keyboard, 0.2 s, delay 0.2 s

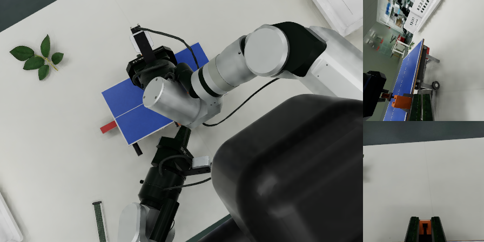R -86 1056 322, -32 71 63, 89 0 46, 14. L 5 1084 143, 35 25 90, 39 84 -39, 0. Camera 1167, 0 99 16, 100 0 0

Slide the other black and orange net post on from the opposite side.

R> s2 x14
